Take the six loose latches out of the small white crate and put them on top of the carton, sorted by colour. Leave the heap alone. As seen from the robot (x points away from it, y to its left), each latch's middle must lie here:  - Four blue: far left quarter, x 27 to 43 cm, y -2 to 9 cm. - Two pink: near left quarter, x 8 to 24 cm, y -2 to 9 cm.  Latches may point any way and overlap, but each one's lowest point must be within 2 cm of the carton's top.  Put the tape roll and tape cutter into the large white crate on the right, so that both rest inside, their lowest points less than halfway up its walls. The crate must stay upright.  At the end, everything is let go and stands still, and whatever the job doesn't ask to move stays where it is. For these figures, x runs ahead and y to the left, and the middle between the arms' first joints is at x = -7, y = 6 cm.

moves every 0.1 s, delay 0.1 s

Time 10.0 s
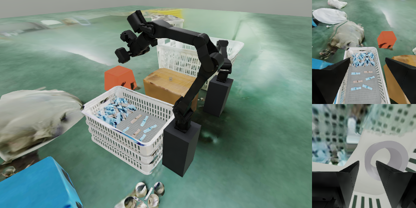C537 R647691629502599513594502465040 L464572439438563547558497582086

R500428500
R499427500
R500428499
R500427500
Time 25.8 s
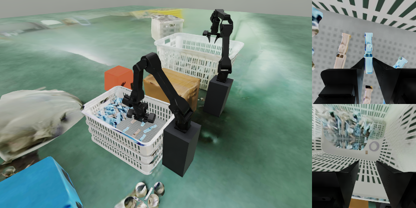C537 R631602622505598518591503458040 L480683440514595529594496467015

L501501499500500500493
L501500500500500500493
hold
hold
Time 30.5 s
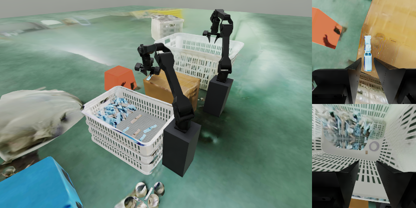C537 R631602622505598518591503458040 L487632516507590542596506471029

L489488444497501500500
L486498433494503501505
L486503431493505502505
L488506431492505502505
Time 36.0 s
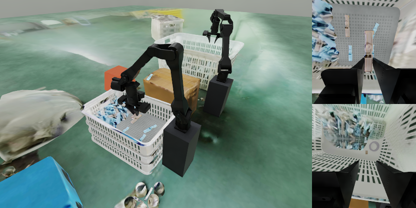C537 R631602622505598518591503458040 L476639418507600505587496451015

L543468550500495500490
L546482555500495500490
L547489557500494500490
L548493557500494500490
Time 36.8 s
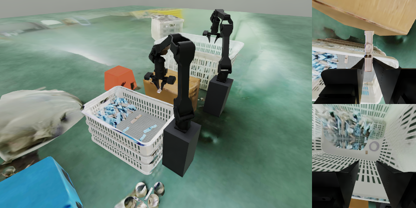C537 R631602622505598518591503458040 L512628463505600504594497465015

L546495556500493500490
L542506549500496500490
L536517543500497500490
L522524527
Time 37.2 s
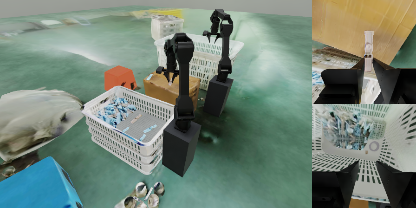C537 R631602622505598518591503458040 L529630483505600504596497471015

L511525513
L503516504500500500516
L501506501500500500516
L500500501501501500514
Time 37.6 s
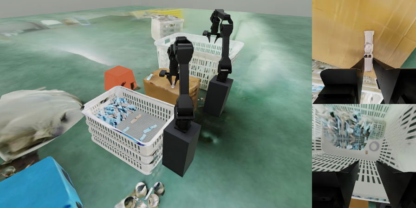C537 R631602622505598518591503458040 L532637487504600504596497472034

hold
hold
hold
hold
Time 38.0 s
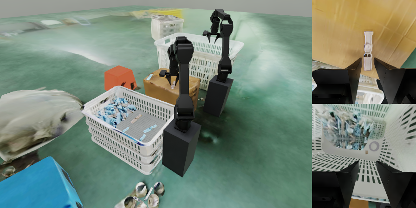C537 R631602622505598518591503458040 L532637487504600504596497471029

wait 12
L495488496
L489476493
L468476480500502500500
L452484467501504500500
L443496459501507500507
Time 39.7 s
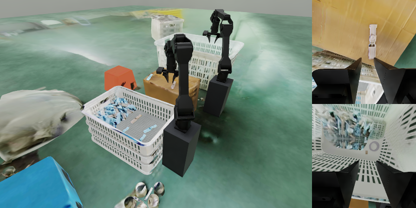C537 R631602622505598518591503458040 L520629479505600504595497469029

L443501458501510500507
L443504457501511499506
L444504458501510499500
L444506458502510499505
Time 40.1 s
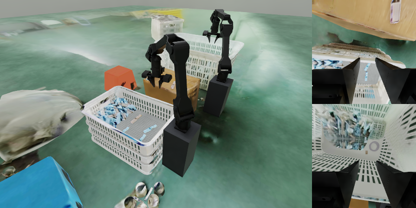C537 R631602622505598518591503458040 L497630462507600505590496456037

L443509458502510500500
L446522463501510499505
L448533468501510499500
L458548479501506500500
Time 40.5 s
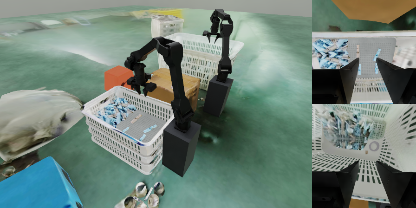C537 R631602622505598518591503458040 L476638446510599507583496444043

L466558488
L479566498
L485567504
L492553506
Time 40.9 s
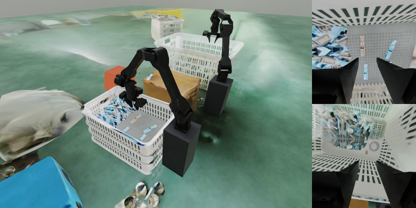C537 R631602622505598518591503458040 L466663444510599508582496443043

L495538506
L497518503
L499506500
hold
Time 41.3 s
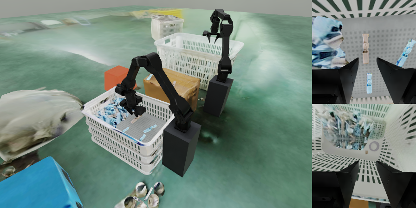C537 R631602622505598518591503458040 L465673445510599508582496442043

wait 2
L499508502
L499516502500499499500
L500520502
L500519501
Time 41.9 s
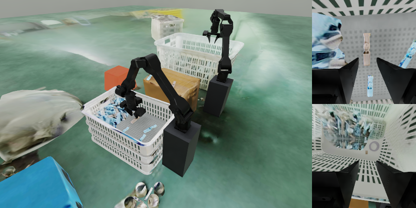C537 R631602622505598518591503458040 L464677445510599507582496443043

L501515501
L500512501
L500507500500500500464
L499503500500499500464
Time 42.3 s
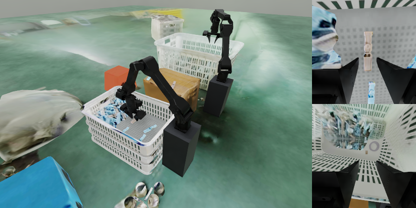C537 R631602622505598518591503458040 L464682446510599508582496443029

L500501500500500500478
L501501500500500500492
L501501500500500500493
L500500500500500500493
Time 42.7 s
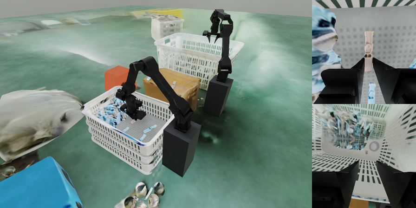C537 R631602622505598518591503458040 L464683446510599508582496443015

hold
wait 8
L500485499
L502471498501499500490
L504449496
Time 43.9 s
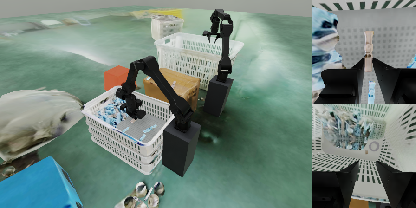C537 R631602622505598518591503458040 L465677445510599508582496443015

L507435492
L512428493
L518428495
L532436505500498500490
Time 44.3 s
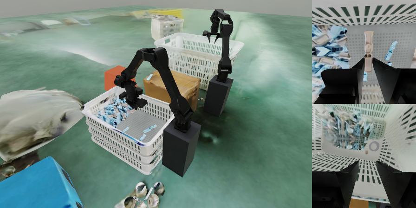C537 R631602622505598518591503458040 L469650443510599509583497444015

L542442512500496500490
L553458522500494500490
L559470528500492500490
L564484533500491500490
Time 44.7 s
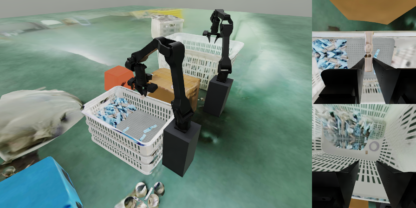C537 R631602622505598518591503458040 L489632451509599509587497450015

L565490534500491500490
L565494534500490500490
L564493535500491500490
L564493535500491500490
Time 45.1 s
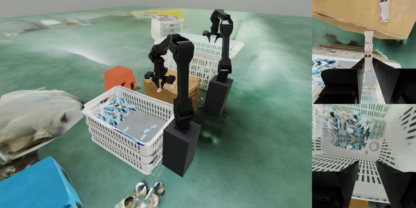C537 R631602622505598518591503458040 L515628466507599509592497462015

L564494536500491500490
L557506530500493500490
L549515527500495500490
L528523516
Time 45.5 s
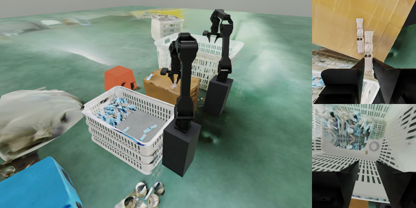C537 R631602622505598518591503458040 L537631478506599509596497471015

L514525509
L502517502500500500516
L501506500500500500516
L499500500500500500514
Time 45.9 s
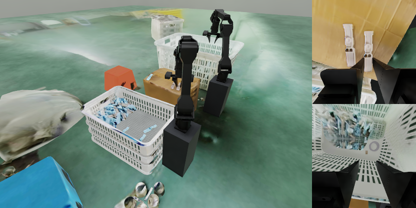C537 R631602622505598518591503458040 L541637480506599509596497471034

hold
hold
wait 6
L495488496
L488477492
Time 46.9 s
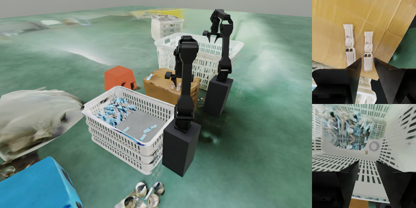C537 R631602622505598518591503458040 L540636480505599509596497471029

L469477478
L452483465500502500500
L443495457500504500505
L444501456500507500505
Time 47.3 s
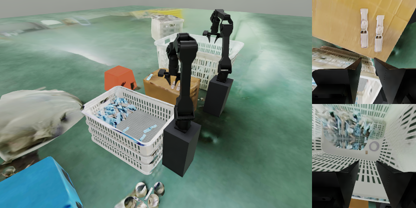C537 R631602622505598518591503458040 L524628468506599509595498469031

L444505455500507500505
L443505456500507500500
L444506456500507500500
L444506456500507500500
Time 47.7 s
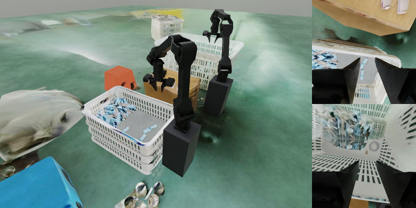C537 R631602622505598518591503458040 L501630450507599509592497460035

L444505456500507500505
L444505456500507500505
L444508456500507500505
L444511457500507500500
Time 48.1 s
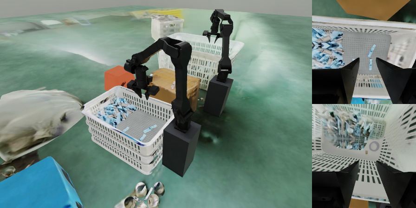C537 R631602622505598518591503458040 L478633432508599509587497451040

L445520461500507500500
L445528463500506500500
L452542472500505499500
L457551477
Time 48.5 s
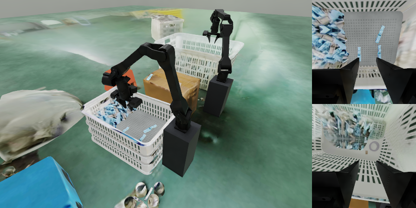C537 R631602622505598518591503458040 L457644417510599509583497444041

L468561488
L475566495
L486555501
L492541502
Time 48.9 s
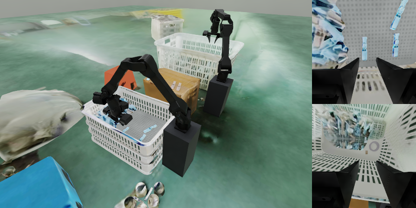C537 R631602622505598518591503458040 L447668415510599509583497444041

L497520502
L499507500
hold
hold
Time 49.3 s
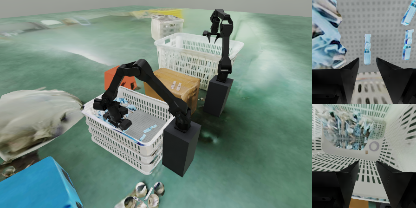C537 R631602622505598518591503458040 L446673415511599509582496444041

L501508499499500502500
L502516498497500503500
L502521499497500502500
L501521499
L501516500
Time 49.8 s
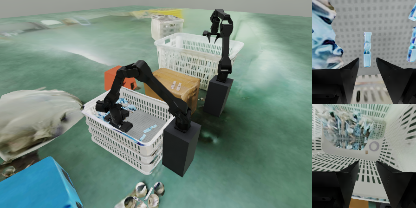C537 R631602622505598518591503458040 L447680414508600505582497443041

L500513500
L500507500500500501466
L500503500500500501466
L500501500499500500479
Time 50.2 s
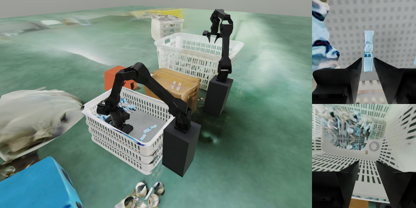C537 R631602622505598518591503458040 L447683414507600506582498443015

L500501500500500499492
L500500500500500500493
L500500500500500500493
hold
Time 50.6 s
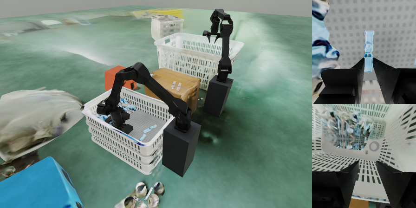C537 R631602622505598518591503458040 L447683414507600505582497443015

hold
hold
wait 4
L501485499
L502471499
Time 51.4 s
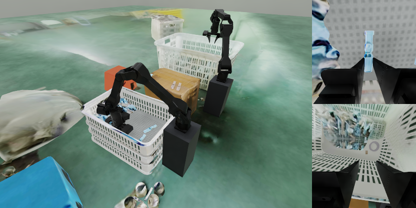C537 R631602622505598518591503458040 L446682414507600505582497443015

L505448498
L509434496
L515429503
L520430510
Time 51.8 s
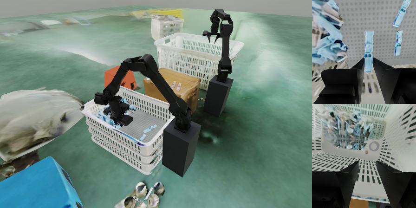C537 R631602622505598518591503458040 L449658414507600505582497443015

L527437523500498500490
L532444533500497500490
L537458545501495500490
L539467552502494500490
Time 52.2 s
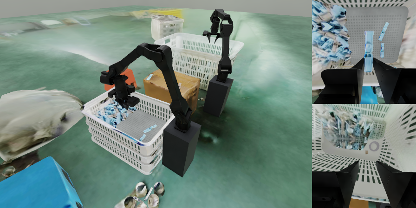C537 R631602622505598518591503458040 L461635426507600505584497446015

L540481559502494500490
L540488561502494500490
L540492562502493501490
L540493562502493500490
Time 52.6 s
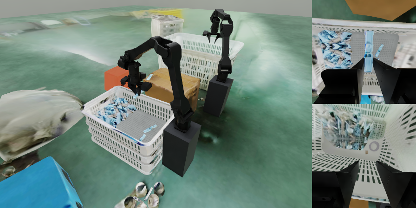C537 R631602622505598518591503458040 L477629451505600508589499454015

L540494561502493500490
L539494562502493500490
L540495562501494500490
L540494562502494500490
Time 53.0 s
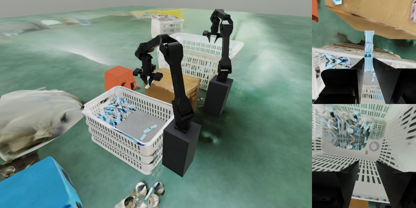C537 R631602622505598518591503458040 L493627476504599511593500463015

L539495561502493500490
L539496561502493500490
L534507553501495500490
L529518545
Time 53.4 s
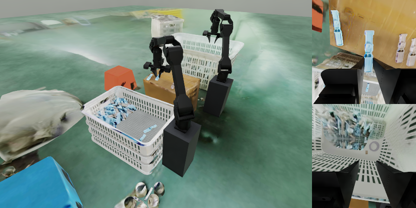C537 R631602622505598518591503458040 L508627501503599513596501471015

L517524528
L508525514
L502516504500499500516
L500505501500499500516
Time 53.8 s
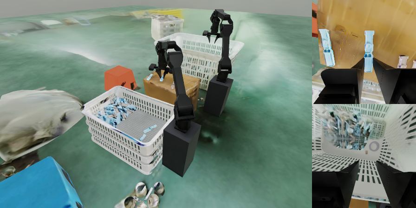C537 R631602622505598518591503458040 L512637508503599512596501471016

L501500500500500500514
hold
hold
hold
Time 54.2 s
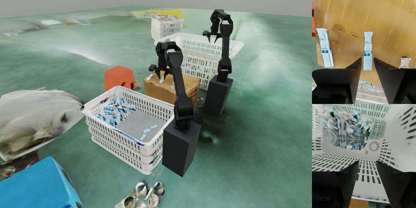C537 R631602622505598518591503458040 L513636508503599512596501472029

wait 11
L497489492
L495477485
L488479461501504499500
L481488441502509498500
L478501430502514497507
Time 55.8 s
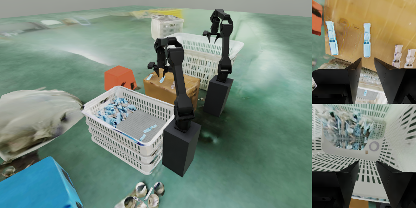C537 R631602622505598518591503458040 L508630494505599513594500466029

L478505431503517496506
L478508430504519496505
L478508430504519496500
L479509431504519496500
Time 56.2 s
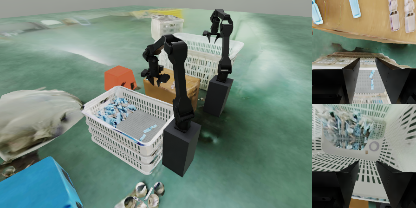C537 R631602622505598518591503458040 L499631466514598516583497444037

L479512432504519495500
L480520434504519496507
L481528436504518496507
L484542444503513497500
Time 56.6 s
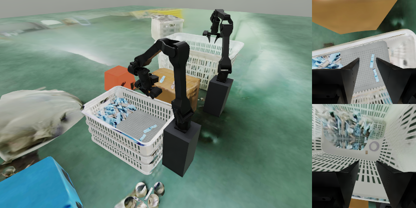C537 R631602622505598518591503458040 L491639439525595517566496425045

L486552452502508498500
L492563467501504499500
L495568478
L498557490
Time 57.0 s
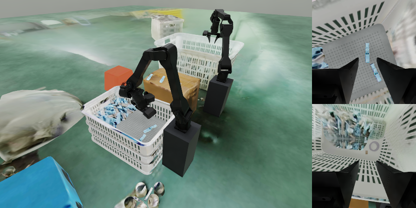C537 R631602622505598518591503458040 L488662424529594518560497420044

L499543496
L500522500
L501508500
hold
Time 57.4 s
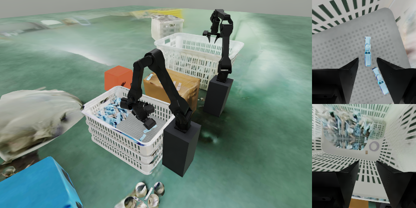C537 R631602622505598518591503458040 L487673423528594518560497420044

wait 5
L502507500
L504515499499499500500
L504519499
L502519500
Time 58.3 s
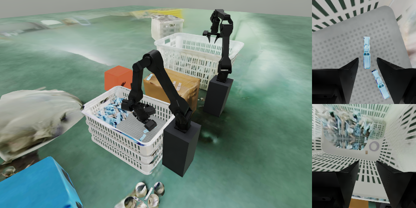C537 R631602622505598518591503458040 L489678423528594517561496421044

L501515500
L500512500
L498507501500500500463
L499503500500500500463
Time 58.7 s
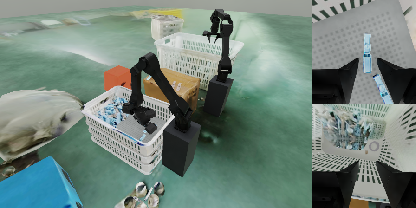C537 R631602622505598518591503458040 L489683423529594517561496420029

L499500501500500500478
L500500500500500500492
L500500500500500500493
L499500500500500500493
